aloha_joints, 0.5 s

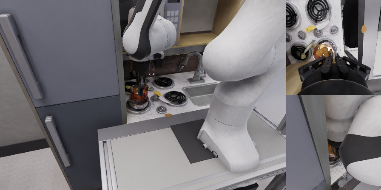R joints 9 -8 29 -165 12 158 80, 286 204 186, 0 1 -100, -99 14 0, 6. Camera -308 359 588, 79 -22 -57, -27 -96 0
[0.165, -0.146, 0.501, -2.886, 0.203, 2.757, 1.395, 0.07]

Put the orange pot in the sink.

[0.091, -0.157, 0.406, -2.908, 0.182, 2.768, 1.386, 0.00]
